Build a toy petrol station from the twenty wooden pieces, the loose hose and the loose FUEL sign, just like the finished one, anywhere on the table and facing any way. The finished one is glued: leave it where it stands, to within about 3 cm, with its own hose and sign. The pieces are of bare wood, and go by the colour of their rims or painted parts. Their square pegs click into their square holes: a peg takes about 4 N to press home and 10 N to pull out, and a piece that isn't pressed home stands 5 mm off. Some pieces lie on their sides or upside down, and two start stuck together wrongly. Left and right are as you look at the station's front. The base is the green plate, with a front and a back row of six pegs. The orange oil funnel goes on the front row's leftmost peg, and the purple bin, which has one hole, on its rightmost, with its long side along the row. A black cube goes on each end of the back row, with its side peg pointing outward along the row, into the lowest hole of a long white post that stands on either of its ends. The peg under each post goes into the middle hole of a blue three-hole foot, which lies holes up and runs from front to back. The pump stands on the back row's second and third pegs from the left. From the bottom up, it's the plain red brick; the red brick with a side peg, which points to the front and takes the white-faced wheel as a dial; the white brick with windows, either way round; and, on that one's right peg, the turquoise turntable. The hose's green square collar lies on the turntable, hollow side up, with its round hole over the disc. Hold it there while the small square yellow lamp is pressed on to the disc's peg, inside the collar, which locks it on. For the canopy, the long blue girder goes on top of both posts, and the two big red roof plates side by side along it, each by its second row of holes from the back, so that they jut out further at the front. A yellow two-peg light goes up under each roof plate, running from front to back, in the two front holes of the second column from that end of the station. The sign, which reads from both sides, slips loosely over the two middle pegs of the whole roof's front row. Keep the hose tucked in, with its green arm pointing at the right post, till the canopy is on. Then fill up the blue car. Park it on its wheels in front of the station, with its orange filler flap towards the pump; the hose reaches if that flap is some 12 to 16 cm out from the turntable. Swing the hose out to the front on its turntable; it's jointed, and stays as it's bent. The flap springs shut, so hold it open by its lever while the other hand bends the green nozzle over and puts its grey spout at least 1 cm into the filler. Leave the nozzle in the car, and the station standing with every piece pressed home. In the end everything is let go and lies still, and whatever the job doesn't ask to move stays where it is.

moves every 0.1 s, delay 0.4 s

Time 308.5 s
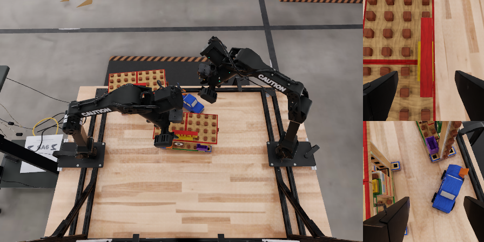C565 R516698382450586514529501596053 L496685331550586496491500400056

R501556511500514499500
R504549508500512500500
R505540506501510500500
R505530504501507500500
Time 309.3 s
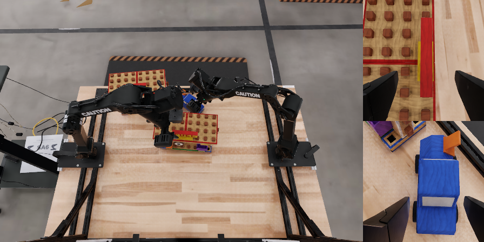C565 R515739391460586531560498580053 L496685331550586496491500400056

hold
hold
hold
R498503501500500500520
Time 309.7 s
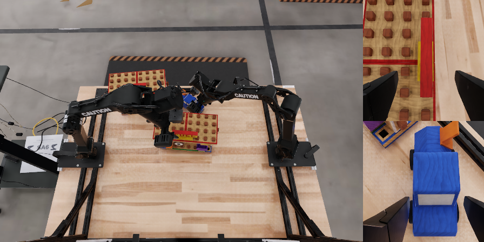C565 R516741391461586532561499579053 L496685331550586496491500400056

R498508502500500500520
R496511504500500500512
R495513505
R494513505
R494513505
R495511505
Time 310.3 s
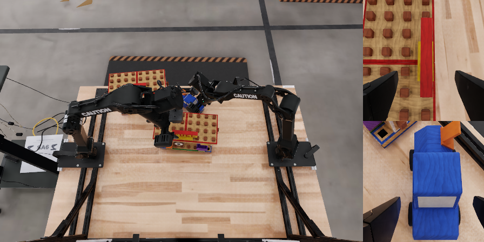C565 R515744392460586532561499579072 L496685331550586496491500400056

R495511505
R494512505
R494513504
R494512505
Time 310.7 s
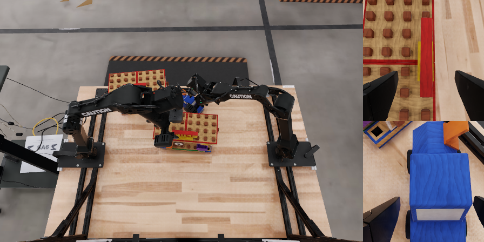C565 R512749394461586531561499579072 L496685331550586496491500400056

R495511505
R497506503500500500471
R499501501501500500471
R500500500500500500481
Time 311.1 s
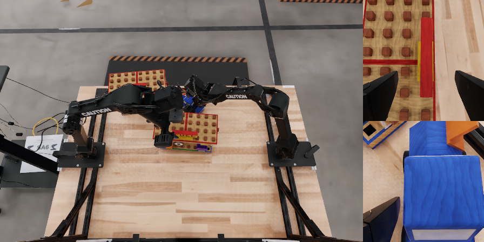C565 R510753395461586531561499579072 L496685331550586496491500400056

R500500500500500500487
R500500500500500500487
R500500501501500499487
R500484500
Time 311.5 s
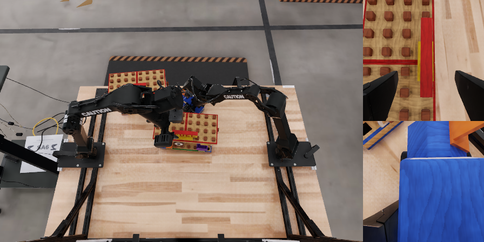C565 R509755396461586531561499579056 L496685331550586496491500400056

R500470499
R518464495500499498490
R535467489500497495490
R545473486500496492490
R544473485501495492490
R544472485501495492490
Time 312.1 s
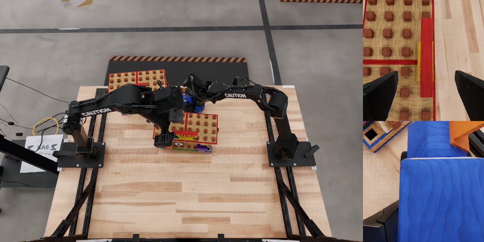C565 R511747395462587531561498579056 L496685331550586496491500400056

R545471486501496492490
R544472485500496492490
R544471485500496493490
R545472485500496492490
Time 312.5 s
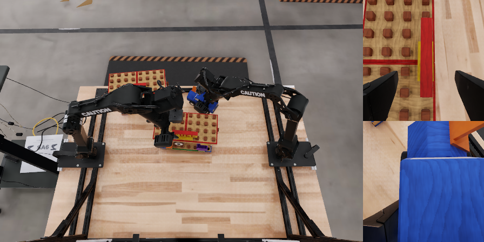C565 R527737390469590529556493583056 L496685331550586496491500400056

R545472485501496492490
R545473485501496492490
R545472485500496492490
R527483492500497495490
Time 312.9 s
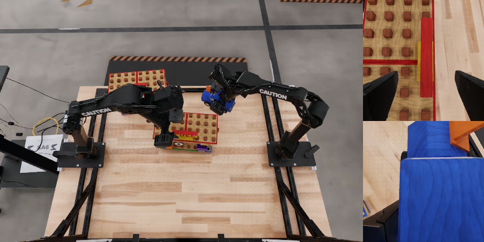C565 R547724384477594527549487586056 L496685331550586496491500400056

R509493498
hold
hold
hold
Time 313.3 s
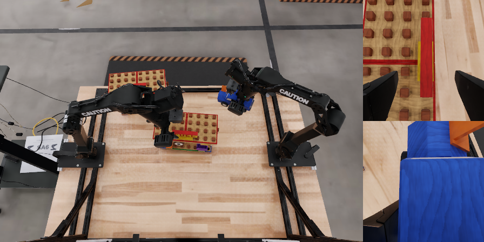C565 R563714379486596526542482589056 L496685331550586496491500400056

hold
R499500497
R497502490
R494505478500498500490
R493507468500497500490
R494509460499496500490
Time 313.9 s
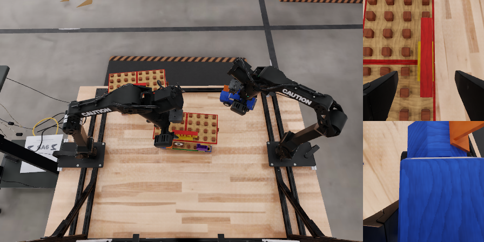C565 R562714379485595526542482589056 L496685331550586496491500400056

R496511454500495500490
R499513450500495500490
R503515449500494500490
R508515449501494500490
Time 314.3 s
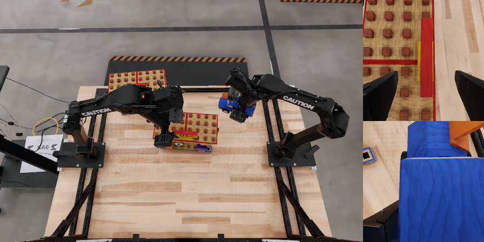C565 R560716367484595526539482590056 L496685331550586496491500400056

R512516452502494501490
R516516456502494501490
R518517462501494502490
R519516467501494502490
